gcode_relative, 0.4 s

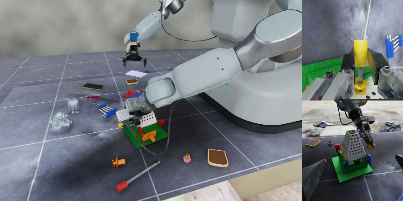R 418 -197 261, 17 94 -29, 98 -16 7, 101. L 548 62 95, 38 -55 -74, 17 -75 64, 18. Camera 642 747 584, -28 -83 -48, -95 31 0

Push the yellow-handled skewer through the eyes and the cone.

T1 G91 G1 X0.0 Y0.0 Z0.0 A0.0 B0.0 C0.0 S101.4
T2 G91 G1 X-9.7 Y-1.7 Z0.3 A-0.8 B3.1 C-2.8 S14.2
